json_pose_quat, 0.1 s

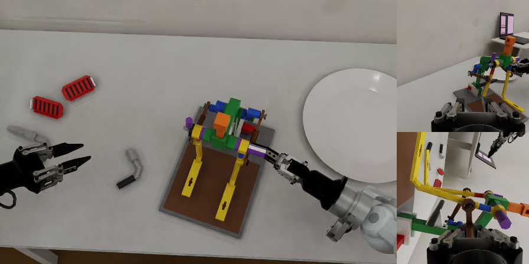R 508 -89 178, 49 87 4, -23 8 97, 15. L 441 252 241, 54 -76 -37, -77 -62 16, 34. Camera 113 -1 1092, 42 3 -91, 8 -100 0
{"right": {"position": [0.508, -0.089, 0.178], "rotation": [0.266, 0.092, 0.686, 0.670], "gripper": 0.015}, "left": {"position": [0.441, 0.252, 0.241], "rotation": [0.301, 0.763, -0.316, 0.476], "gripper": 0.034}}

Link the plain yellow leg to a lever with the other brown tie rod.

{"right": {"position": [0.508, -0.089, 0.179], "rotation": [0.267, 0.091, 0.687, 0.670], "gripper": 0.035}, "left": {"rotation": [0.302, 0.763, -0.316, 0.476], "gripper": 0.035}}
